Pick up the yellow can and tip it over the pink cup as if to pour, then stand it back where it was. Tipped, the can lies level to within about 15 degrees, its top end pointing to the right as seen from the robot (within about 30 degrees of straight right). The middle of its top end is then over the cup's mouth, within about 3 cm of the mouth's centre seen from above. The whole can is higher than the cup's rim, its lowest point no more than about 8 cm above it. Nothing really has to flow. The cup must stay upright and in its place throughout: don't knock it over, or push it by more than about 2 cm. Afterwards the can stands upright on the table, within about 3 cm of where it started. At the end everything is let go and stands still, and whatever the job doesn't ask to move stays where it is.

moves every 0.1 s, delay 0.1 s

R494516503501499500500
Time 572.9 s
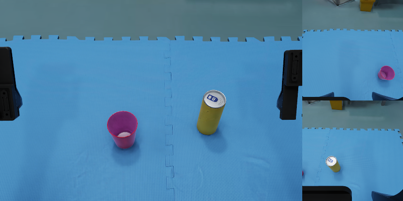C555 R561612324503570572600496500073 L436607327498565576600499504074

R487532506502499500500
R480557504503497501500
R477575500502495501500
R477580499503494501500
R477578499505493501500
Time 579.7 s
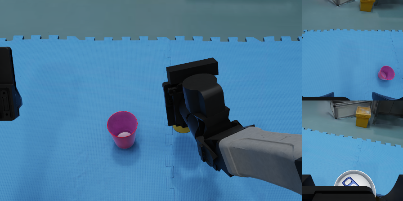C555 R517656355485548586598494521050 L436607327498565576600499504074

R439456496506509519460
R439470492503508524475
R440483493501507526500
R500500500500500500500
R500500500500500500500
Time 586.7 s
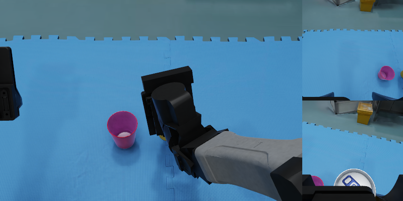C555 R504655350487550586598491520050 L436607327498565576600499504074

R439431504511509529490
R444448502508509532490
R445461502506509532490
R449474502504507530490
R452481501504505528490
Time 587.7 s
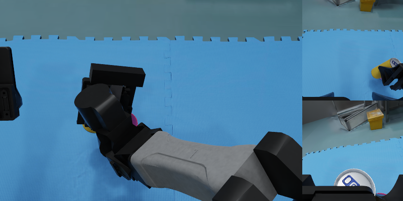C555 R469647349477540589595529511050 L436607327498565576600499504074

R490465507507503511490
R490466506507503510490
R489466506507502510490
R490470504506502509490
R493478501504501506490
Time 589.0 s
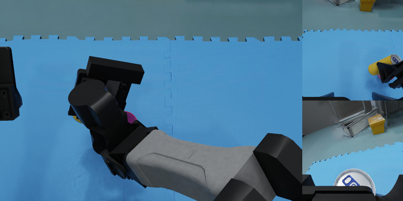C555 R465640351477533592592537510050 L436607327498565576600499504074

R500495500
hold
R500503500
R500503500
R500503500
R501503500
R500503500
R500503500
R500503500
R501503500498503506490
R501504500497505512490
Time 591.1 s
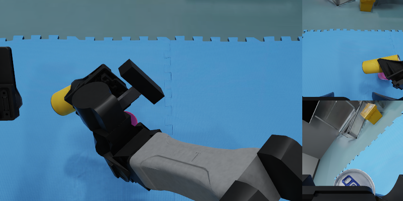C555 R460636350477532592559579487050 L436607327498565576600499504074

R508533499484506523490
R506535497484505523490
R505537496483504523490
R504541495483503523490
R503542496483502522490
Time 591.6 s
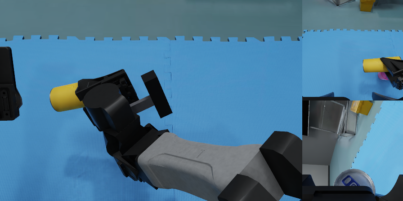C555 R461636351474536589532591473050 L436607327498565576600499504074

R504545496482502521490
R504549495482501518490
R505552494483500515490
R505550494485500509490
R505546494488500504490
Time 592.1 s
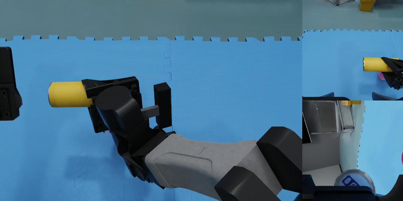C555 R460637351466538586506592462050 L436607327498565576600499504074

R505541495490500501490
R506539495491500499490
R506540495492500498490
R507540496492500497490
R507536496493500497490
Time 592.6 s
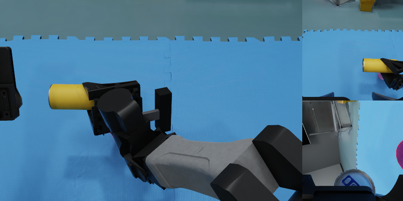C555 R460640350464540584503591458050 L436607327498565576600499504074

R505525497495500498490
R502509499
R499497500
R498494500
R499495501
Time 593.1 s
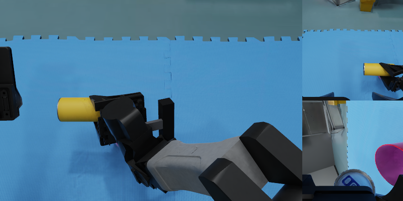C555 R462649349465546582505588453050 L436607327498565576600499504074

R499495501
R499495501
R499495501
R499495501
R499495501
R499495501
R499495501
R499496501
R499496500
R499496501
R499496501
R499496501
R499496500
R499493501503498493490
R499491501505495487490
R498485501507493481490
R497475502510492478490
R497465504512491477490
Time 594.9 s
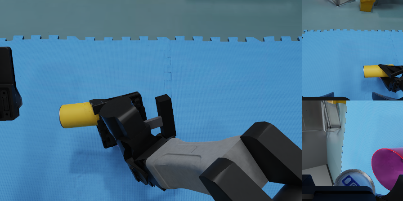C555 R463653348467551580520586454050 L436607327498565576600499504074

R497458505514492477490
R499456506515492477490
R501460505515491477490
R507465503513491475490
R513469502512491474490
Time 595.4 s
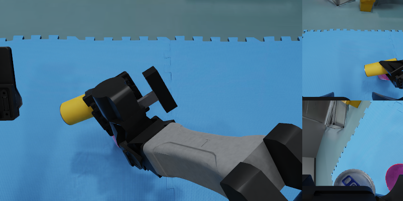C555 R464645350472550582550581468050 L436607327498565576600499504074

R523471504512491474490
R531472507513491474490
R543476509513491474490
R556484510512492473490
R567498507510492471490
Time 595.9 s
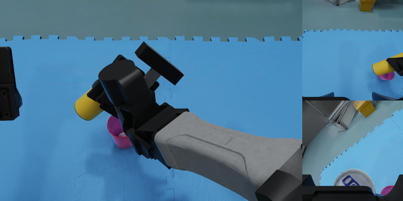C555 R471638351475547585573567485050 L436607327498565576600499504074

R570510504508491470490
R570518502506489469490
R569520501506488469490
R566521501506488470490
R564522500507487470490
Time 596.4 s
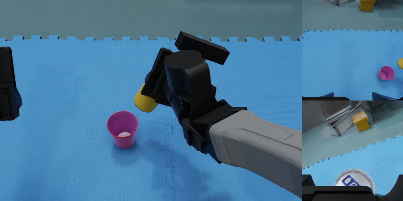C555 R504639358483542589592539499050 L436607327498565576600499504074

R559529500506487470490
R557537498505486470490
R547548497504488473490
R539560495501489476490
R525574492495491482490
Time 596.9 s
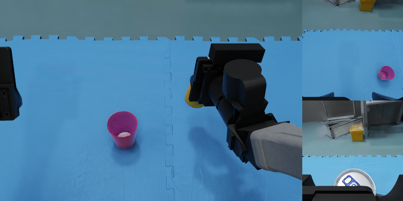C555 R529644363486531594599510512050 L436607327498565576600499504074

R516583487490493487490
R508573485490495492490
R504557486492496494490
R503542488494497496490
R503535490495498496490
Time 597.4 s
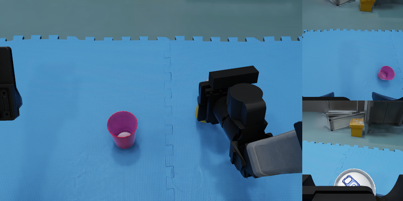C555 R534662363484535592599500517050 L436607327498565576600499504074

R504531489494499496490
R505530488493499496490
R505528488494499496490
R505527488494499496490
R505528488494499496490
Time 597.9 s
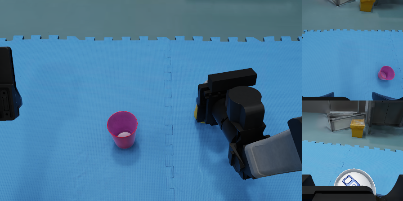C555 R534664364483534593598500518050 L436607327498565576600499504074

R505528488493499497490
R504525489494500497490
R503515493496500498490
R501505497
hold
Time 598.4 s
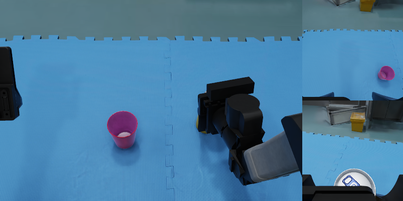C555 R535671360483539591598498519050 L436607327498565576600499504074

hold
hold
R500499500500500500525
R500499500500500500525
R500499500500500500524
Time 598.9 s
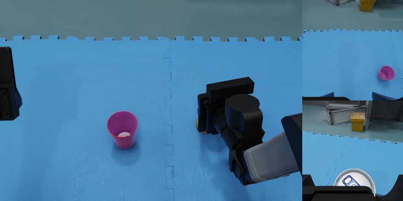C555 R535671360483539591598498519060 L436607327498565576600499504074

hold
hold
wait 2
R502495490
R504492479
R507485465
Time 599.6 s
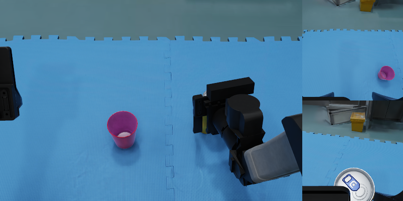C555 R535670359483539591598498519075 L436607327498565576600499504074

R508479459
R508474461
R507473465
R506477471
R505481475
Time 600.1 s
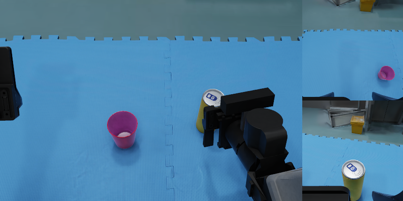C555 R538659345483537591598498519075 L436607327498565576600499504074

R503491483
R502500489
R501509492497500499500
R501512491496500499500
R501512492496500499500
